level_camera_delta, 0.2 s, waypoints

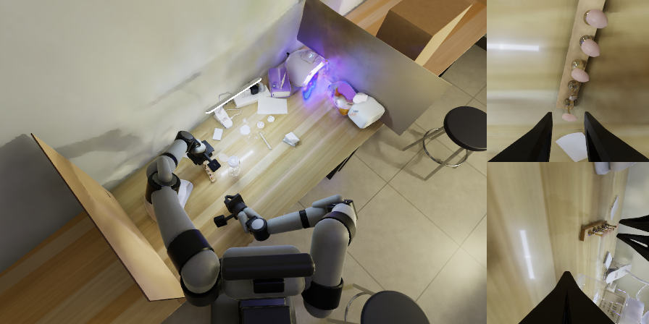R -67 1127 360, -52 55 65, -34 -83 43, 0. L -180 1126 531, -1 100 0, -73 0 -69, 28. Camera 1174, 0 91 42, 100 0 0

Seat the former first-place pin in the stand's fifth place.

R500500500500500500500 L496456477499500501501
